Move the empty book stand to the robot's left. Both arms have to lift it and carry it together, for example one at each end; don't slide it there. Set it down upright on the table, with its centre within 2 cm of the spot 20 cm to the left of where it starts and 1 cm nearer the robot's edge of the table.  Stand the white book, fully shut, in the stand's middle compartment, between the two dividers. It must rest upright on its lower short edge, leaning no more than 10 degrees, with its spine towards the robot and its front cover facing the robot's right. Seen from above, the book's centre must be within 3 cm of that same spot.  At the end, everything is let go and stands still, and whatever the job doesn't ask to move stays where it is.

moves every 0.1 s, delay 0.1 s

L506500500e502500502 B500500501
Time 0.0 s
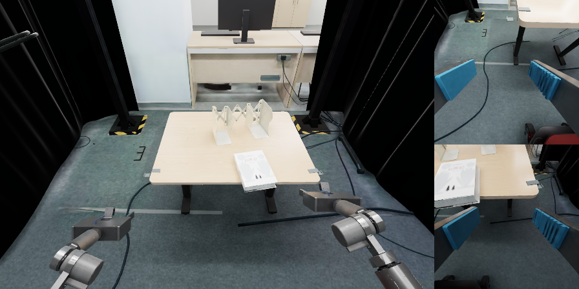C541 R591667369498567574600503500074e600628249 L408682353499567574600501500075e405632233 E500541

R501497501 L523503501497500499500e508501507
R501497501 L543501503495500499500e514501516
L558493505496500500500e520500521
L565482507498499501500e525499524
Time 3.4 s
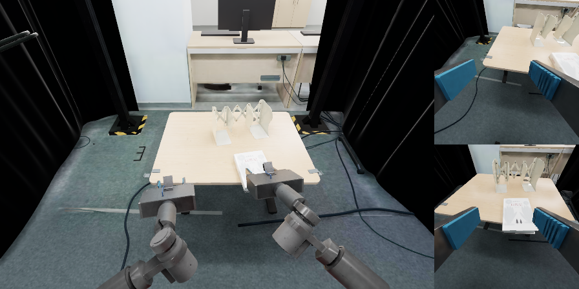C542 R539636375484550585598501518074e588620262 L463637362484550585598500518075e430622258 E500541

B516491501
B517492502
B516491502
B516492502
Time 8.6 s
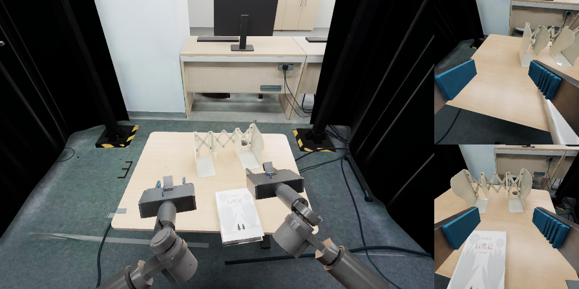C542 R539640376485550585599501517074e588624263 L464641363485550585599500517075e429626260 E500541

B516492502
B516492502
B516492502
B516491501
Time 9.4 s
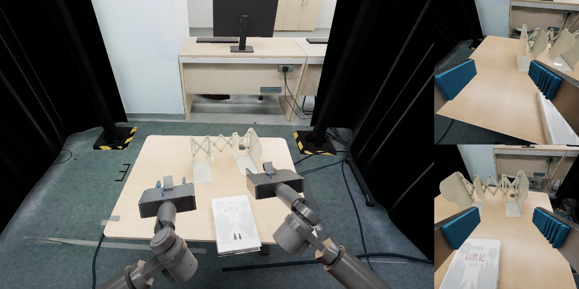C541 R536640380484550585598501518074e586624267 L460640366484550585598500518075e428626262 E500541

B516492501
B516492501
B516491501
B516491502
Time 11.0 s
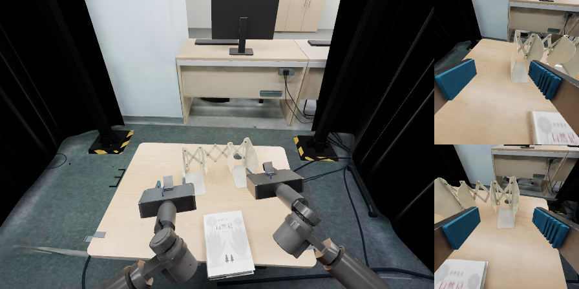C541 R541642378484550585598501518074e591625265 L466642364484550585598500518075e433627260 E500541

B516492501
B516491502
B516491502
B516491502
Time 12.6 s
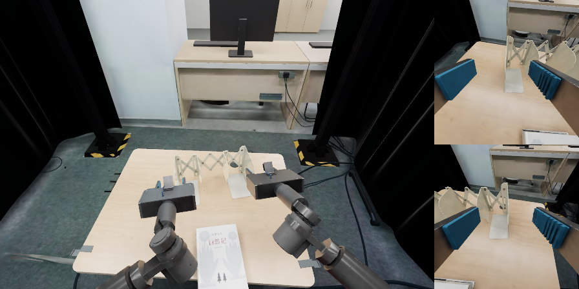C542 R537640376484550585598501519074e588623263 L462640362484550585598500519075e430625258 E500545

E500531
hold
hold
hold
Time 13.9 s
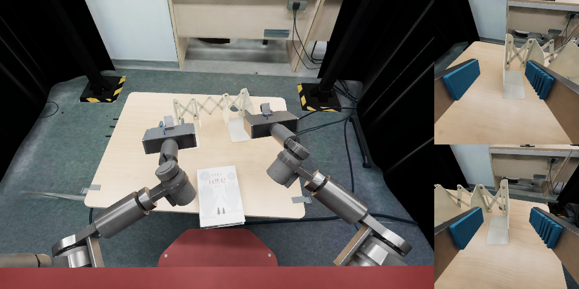C556 R536640383484550585598500518065e587615269 L461639369484550585598500519064e427618264 E500556

R498507510500500500493 L499507510500500500494
R498507511 L498508511
R498504508 L498505508e494496510
R499505508500500500494 L498505508500500500494e494495511
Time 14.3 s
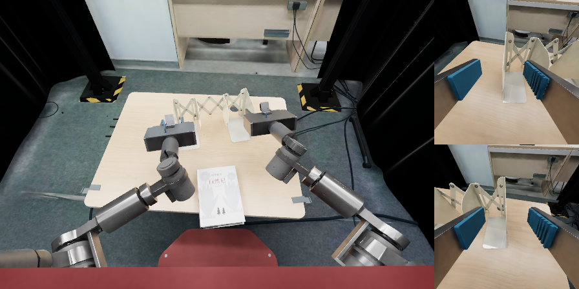C556 R536643387484550585598500518060e586613271 L460642373484550585598500519059e426616266 E500556

R499507510500500500494e501493510 L499506510500500501494
R498507511e500492512 L499507512
R499505508 L499505508
R499505508500500500493 L499504508500500500494
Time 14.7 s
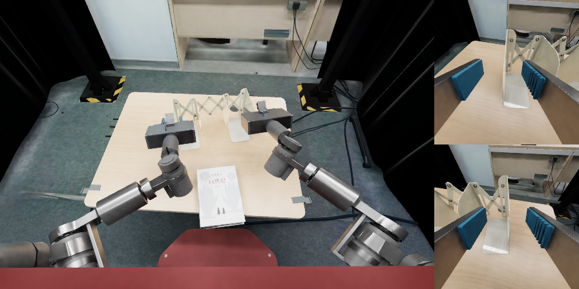C556 R535645391484550585598500518055e585611274 L459645377483550585598502519054e425615270 E500556

R498507510500500500493 L499507510500500499494
R497507511 L498508512
R498504508 L499505508
R499504508500500500493 L499504508500500500494e496495509
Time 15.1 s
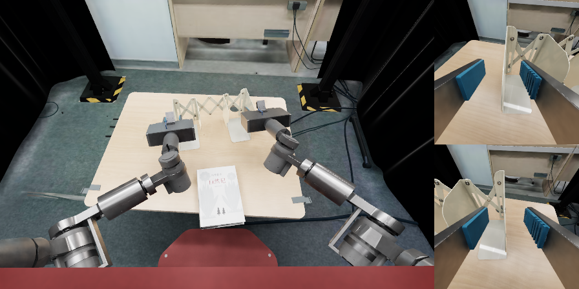C556 R535648395484550585598500518050e584609277 L458648381483550585598501519049e425613273 E500556

R498507510500500500494e497491510 L499506510500500500494e496493511
R498507511e496490511 L498507511
R499504508 L499505508
R499503505 L499503505
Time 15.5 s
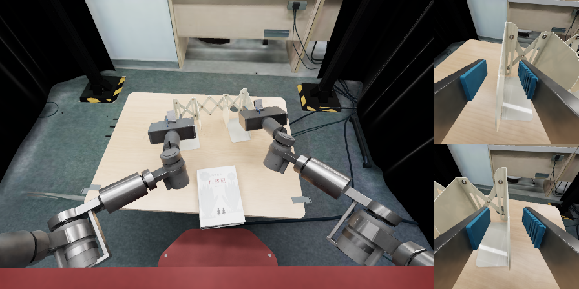C556 R534651399484550585598500518045e582606280 L458651385483550585598501519044e424611276 E500556

R498503505 L499503505
R500502504 L500502504
R499501502 L500501503
R500501501500500500460 L500500501500500500460
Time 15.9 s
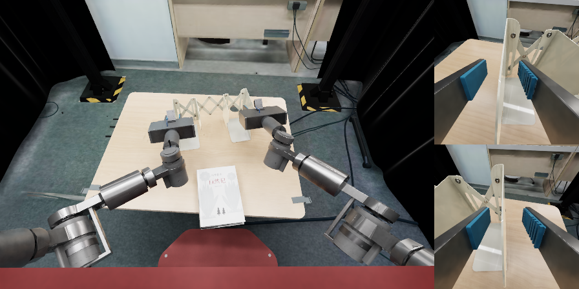C556 R534652400484550585598500518045e581605281 L458652386483550585598501519044e425610277 E500556

R500500500500500500460e503497503 L500500500500500500460
R500500500500500500479 L500500500500500500479
hold
hold
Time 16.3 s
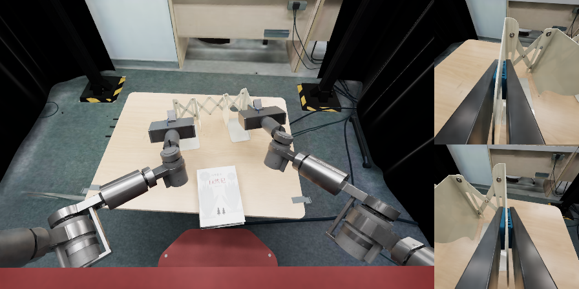C556 R533652400483550585598500519002e581605282 L458652386484550585598502518003e425610277 E500556

hold
hold
R500494500 L500494500
R500488500 L500488500
R500485500 L500485500
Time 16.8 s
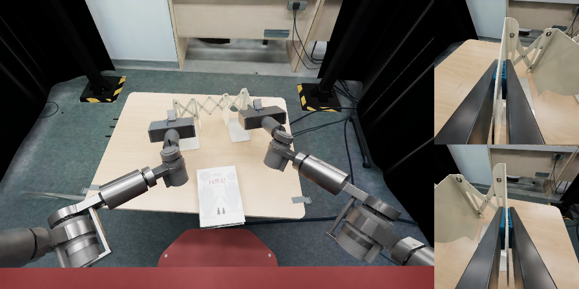C556 R533650400484551585598500519002e582605282 L458650386484551585598502518003e424610277 E500556

R500489500 L500489500
R500490500 L500489501
R500487501 L500487501
R499485501 L500485501
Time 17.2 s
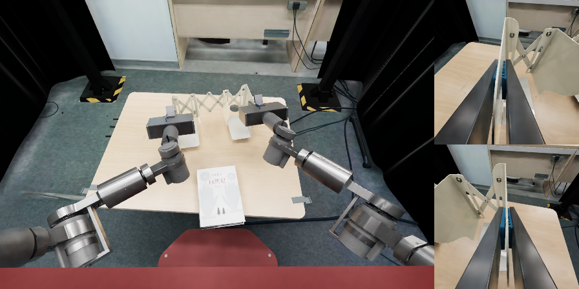C556 R533645400484551585598499519002e583604283 L458645386484551585598501518003e424610277 E500556

R499489500 L500489500e495497505
R500496500e505496504 L500495500e495498504
Re505497504 L499498501
hold
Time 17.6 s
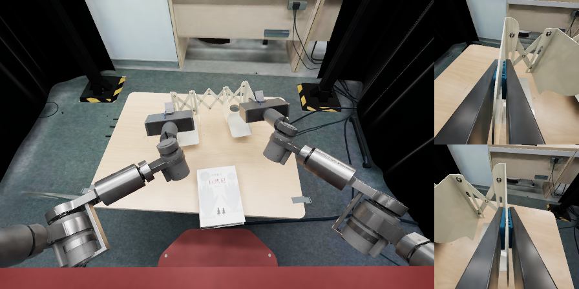C556 R533643400484551585598499519002e585603284 L458643386484551584598502518003e423609279 E500556

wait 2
B504502506
B507505512
B509508516
B510510519
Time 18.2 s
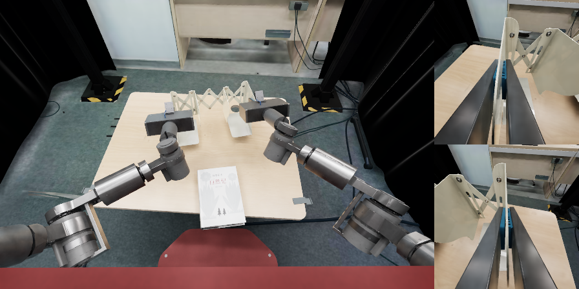C556 R531643401483551585598500520002e584603286 L456643387483551584598502519003e422609278 E500556

B510510520
B510510520
B511510520
B511510520
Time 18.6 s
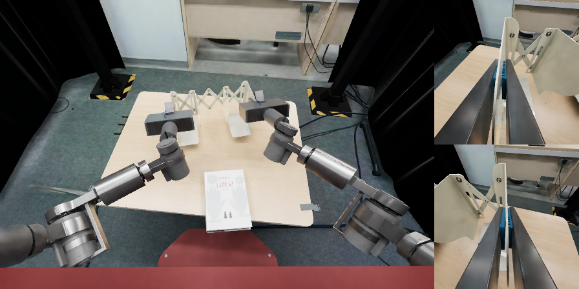C556 R531643402483551585598500520002e584603287 L456643388483551584598502519003e422609280 E500556

B511510520
B510510520
B510510520
B510510520
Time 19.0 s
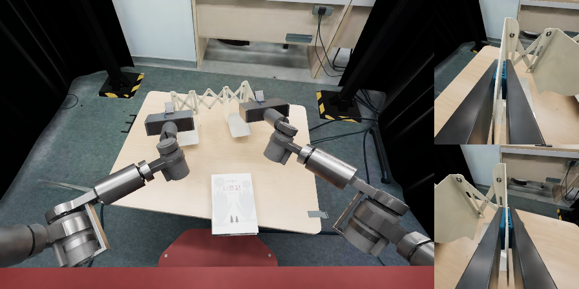C556 R530644398483550585598500520002e582605283 L454644384483551585598502519003e420611276 E500556

B511510520
B511510520
B511510520
B510510520
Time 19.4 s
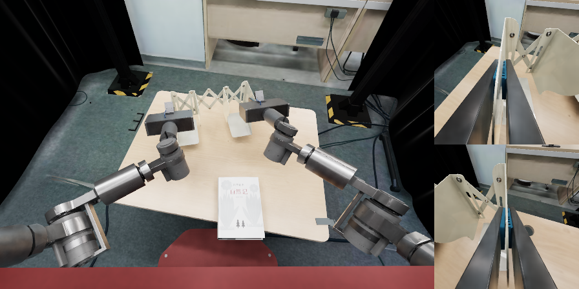C556 R530644398483550585598500520002e583604283 L455643384483551584598502519003e421610276 E500556

B510510520
B510510520
B508507514
B505504508
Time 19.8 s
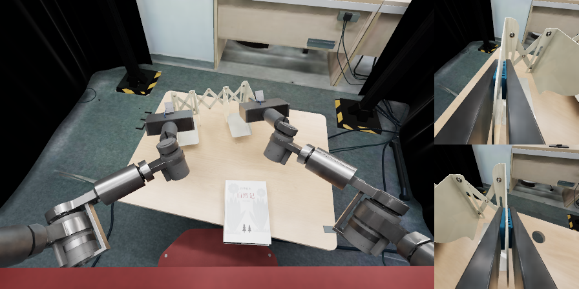C556 R531643401484550585598500519002e583603284 L456643387484551585598501518003e421609279 E500556

hold
hold
hold
hold
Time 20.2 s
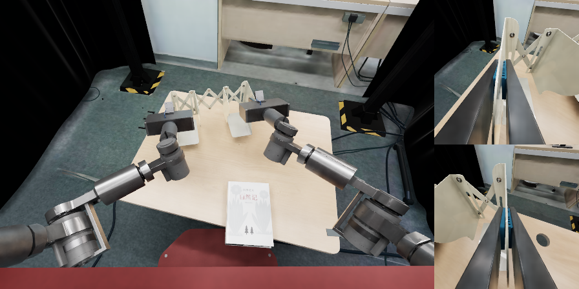C557 R535644397485550585598500518002e585605280 L460644384485551585599501517003e423611277 E500556

R498500495500503500499 L497500502500503500498
R495500489500506500499 L494501504500506500498
R495501488500506500499 L493501505500506501498
R495501489500506500499 L493501505500506501498
R494501488500507500499 L492501505500507501498
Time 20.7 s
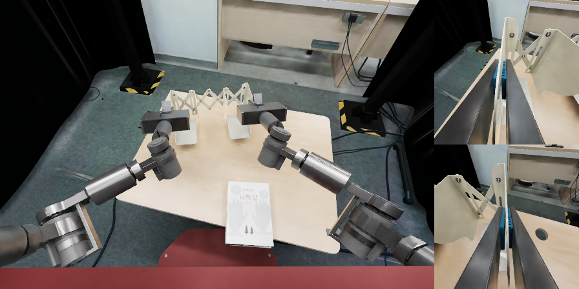C557 R534644393492550586600500509003e582606279 L458644386492551586600501509003e417611277 E500556

R494501489500506499499 L493500505500507500498
R494501489500506500499e493497501 L494500505500506501498
R494500488500506500499e493496502 L494501505500507501498e488502497
R496500489500506499499 L494501505500506500498e488502496
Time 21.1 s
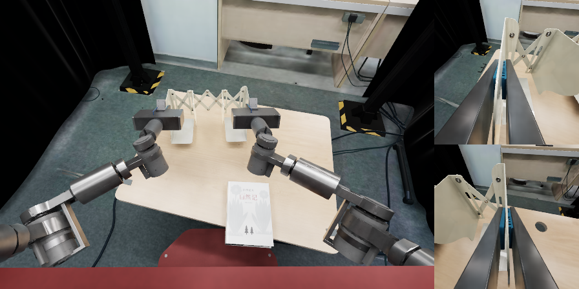C557 R531644388501550586600500499003e577606277 L455644388500551586600501499002e410611277 E500556

R495501489500506499499 L493502505500506500498
R493502488500506500499 L494502505500506501498
R494501491500504500499 L496502504500505501498
R494502492500504500499 L496502504500505500498
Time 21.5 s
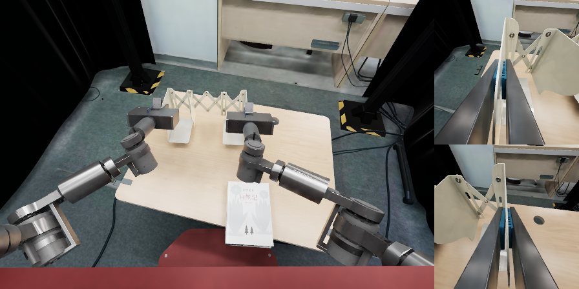C557 R529645384508550586600500491003e572605276 L453645390507551586600501491003e404611277 E500556

R493503490500506500499e488493502 L495503505500506500498
R493504489500506500499e488492503 L495505505500506501498
R495504492500505500499 L496505504500505501498
R495505493500503500499 L497506503500504500498
